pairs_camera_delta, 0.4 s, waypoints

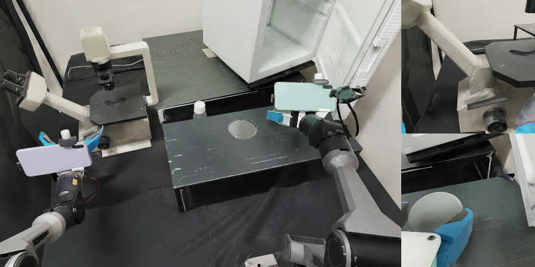R 276 -55 833, 7 -22 97, 100 5 -6, 91. L -395 -16 807, -25 -68 69, 97 -15 20, 136. Camera 776, -1 -66 -75

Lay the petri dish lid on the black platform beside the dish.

R: position x=+4 y=+2 z=+4 rotation rx=+0.3 ry=+0.4 rz=+0.3 grip=-5 | L: position x=+0 y=+0 z=+0
